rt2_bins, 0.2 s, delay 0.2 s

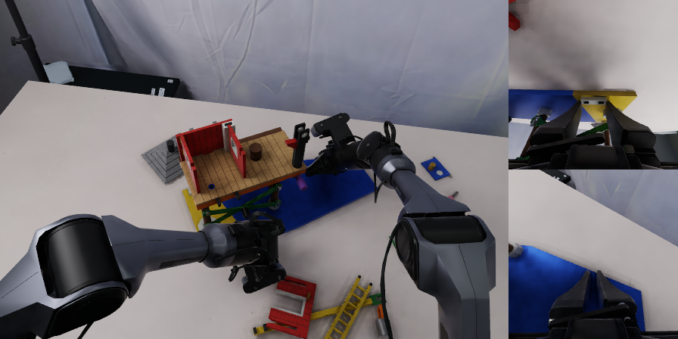R 581 -121 22, 50 38 -78, 61 -79 1, 11. L 344 41 26, 45 28 -85, -53 85 0, 40. Camera -16 -55 734, 60 10 -79, 16 -99 0

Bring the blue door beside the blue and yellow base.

0 128 128 128 128 128 128 224 128 128 128 128 128 128 255
